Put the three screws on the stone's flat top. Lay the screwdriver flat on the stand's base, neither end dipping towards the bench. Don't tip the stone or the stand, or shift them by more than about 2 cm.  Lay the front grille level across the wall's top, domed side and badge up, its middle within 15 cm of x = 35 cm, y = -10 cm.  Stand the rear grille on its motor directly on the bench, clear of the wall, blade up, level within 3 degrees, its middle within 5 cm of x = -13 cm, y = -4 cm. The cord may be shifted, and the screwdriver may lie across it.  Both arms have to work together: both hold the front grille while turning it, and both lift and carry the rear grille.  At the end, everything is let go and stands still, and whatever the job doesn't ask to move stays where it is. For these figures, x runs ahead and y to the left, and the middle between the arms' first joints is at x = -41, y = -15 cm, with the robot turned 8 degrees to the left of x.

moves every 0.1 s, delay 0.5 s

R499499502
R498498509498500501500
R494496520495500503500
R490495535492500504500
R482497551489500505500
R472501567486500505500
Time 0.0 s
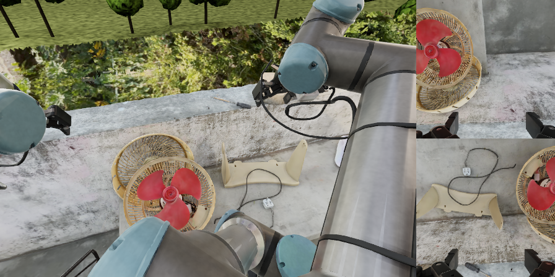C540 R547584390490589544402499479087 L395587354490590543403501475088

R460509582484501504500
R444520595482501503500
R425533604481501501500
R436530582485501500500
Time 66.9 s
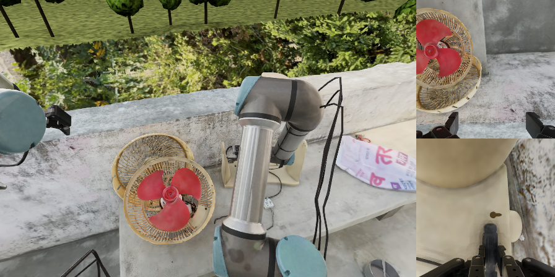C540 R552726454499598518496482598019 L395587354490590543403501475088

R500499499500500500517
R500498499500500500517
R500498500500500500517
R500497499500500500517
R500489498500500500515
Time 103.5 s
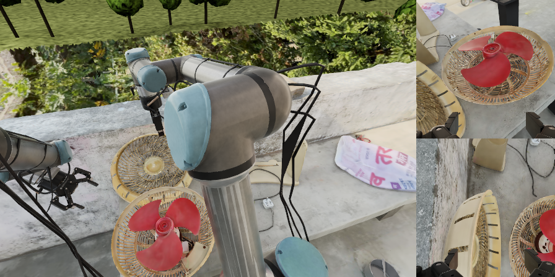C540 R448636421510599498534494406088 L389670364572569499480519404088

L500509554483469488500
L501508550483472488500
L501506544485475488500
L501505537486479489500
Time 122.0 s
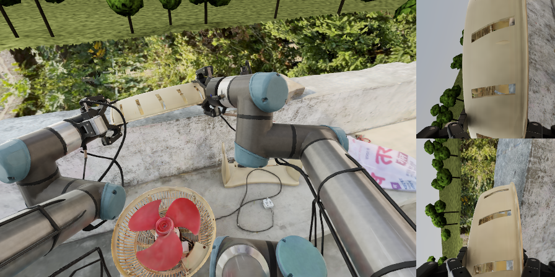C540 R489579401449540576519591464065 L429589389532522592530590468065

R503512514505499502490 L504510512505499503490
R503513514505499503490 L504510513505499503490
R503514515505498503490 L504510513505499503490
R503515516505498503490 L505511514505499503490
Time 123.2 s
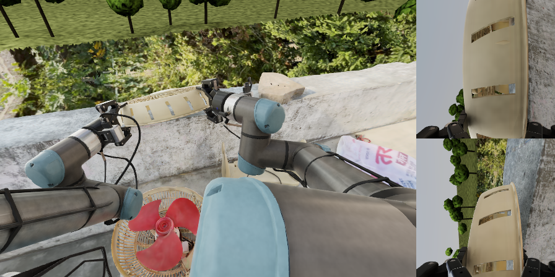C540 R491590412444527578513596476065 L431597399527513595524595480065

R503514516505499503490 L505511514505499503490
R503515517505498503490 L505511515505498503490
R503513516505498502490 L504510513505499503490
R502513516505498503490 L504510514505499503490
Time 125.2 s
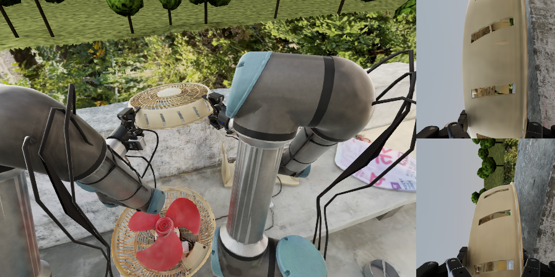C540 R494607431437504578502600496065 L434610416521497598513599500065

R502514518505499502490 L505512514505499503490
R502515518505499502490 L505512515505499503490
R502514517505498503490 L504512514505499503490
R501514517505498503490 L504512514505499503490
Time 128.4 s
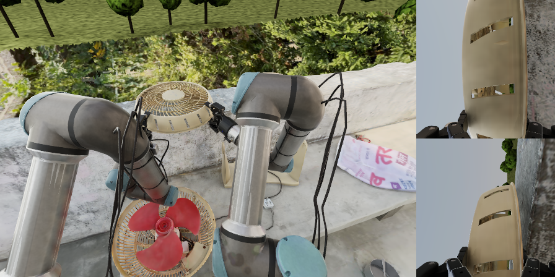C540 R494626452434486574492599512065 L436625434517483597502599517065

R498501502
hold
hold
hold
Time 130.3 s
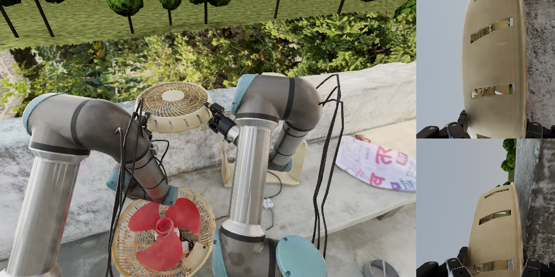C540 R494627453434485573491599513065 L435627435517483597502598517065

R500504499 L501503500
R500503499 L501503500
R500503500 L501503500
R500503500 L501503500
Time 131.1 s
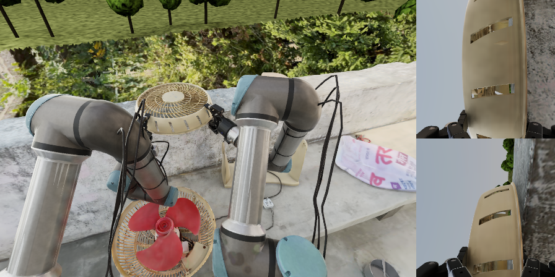C540 R494628453434485573491599513065 L435628435517483597502598517065

R500500500
L500499500
L499498500
hold
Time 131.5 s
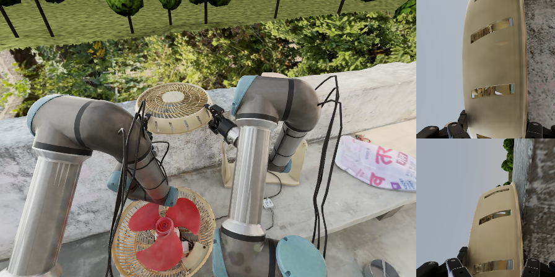C540 R494629453433485573492599513065 L435628435517482597502598518065

hold
hold
hold
hold
R501499499500500500522 L499499499501500500524
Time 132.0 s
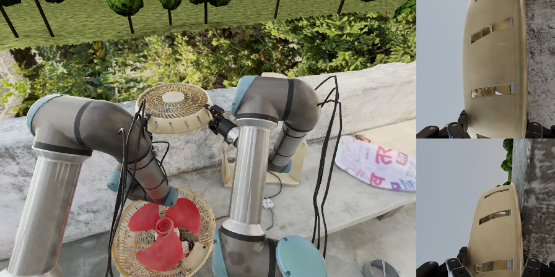C540 R494629453433485573491599513065 L436628435517483597502598517065

R501499499500500500522 L499499499501500500524
R502499498500500500522 L499499498501500500524
R502500498500500500522 L499500498501500500523
R503500497500500500522 L499500496501500500523
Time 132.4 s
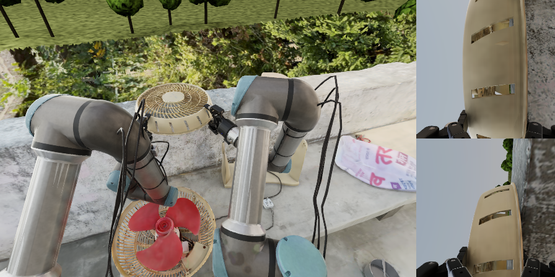C540 R494629453433485573491599512065 L436628435517483597501599517065

R505500497500501500506 L499502496500500500508
R508500493 L498502491
R511501489 L497503486
R514501486 L497503482
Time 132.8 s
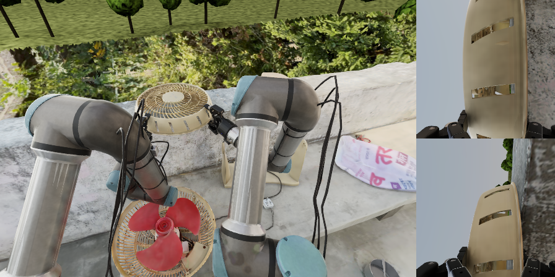C540 R493629453433485573492599513074 L435628435517483597502598517073

R516501484 L496503480
R516499483 L496501478
R516496483 L496499478
R516494483 L496497478
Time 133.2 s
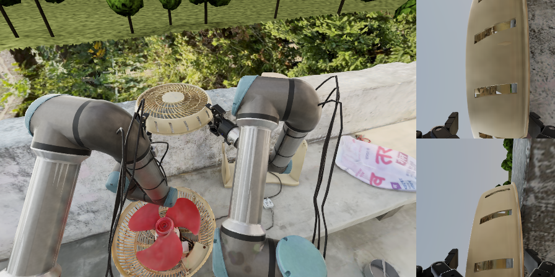C540 R494629452433485573492599513087 L435628433517482597502598518088

R514494486 L497496482
R518486481 L496488476
R521479477 L494480470
R522476476 L494478469
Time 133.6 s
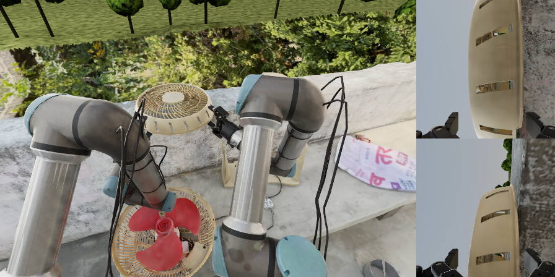C540 R497630448433485573492599513087 L434629429517482597502598518088

R521476477 L494477470
R516482483 L496483478
R511488489 L498489486
R507493494 L499494492
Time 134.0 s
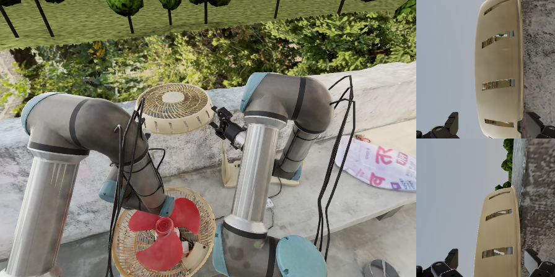C540 R501628444433485573492599513087 L433627424517482597502598517088

R504496497 L500498496
R502498499
R501499500
hold
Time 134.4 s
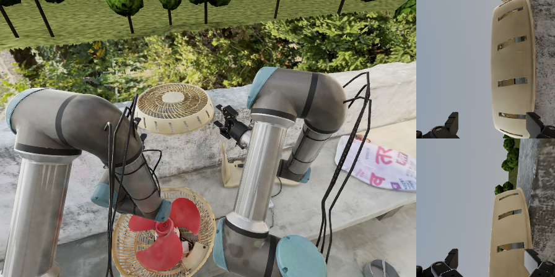C540 R506623439433485573492599513087 L432622417517482597502598518088

L500501502
L500501502
L500501502
R499501501 L500502502
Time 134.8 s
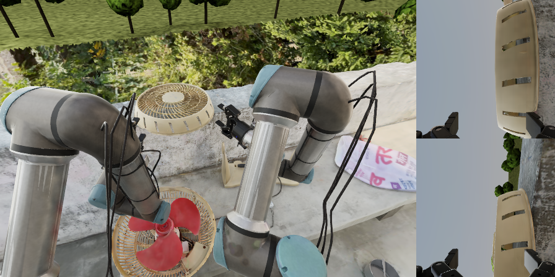C540 R507621438434485573492599513087 L432621415517482597502598518088

L500502502
L500502502
L500502501
hold
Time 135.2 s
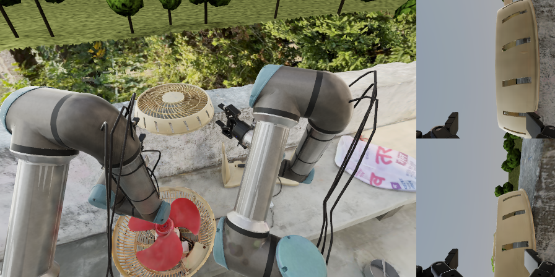C540 R507621438434485573492599513087 L432621415517482597502598518088

hold
hold
hold
hold
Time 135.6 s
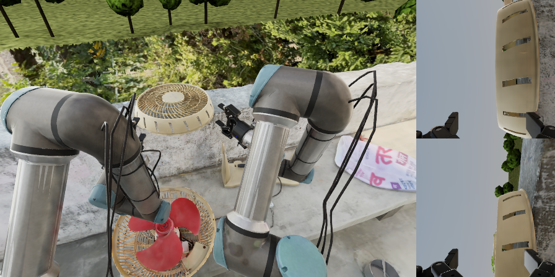C540 R507621438434485573492599513087 L432621415517482597502598518088

hold
hold
hold
hold
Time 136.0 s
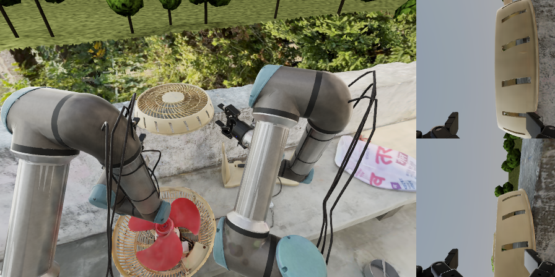C540 R507621438434485573492599513087 L432621415517482597502598518088

done
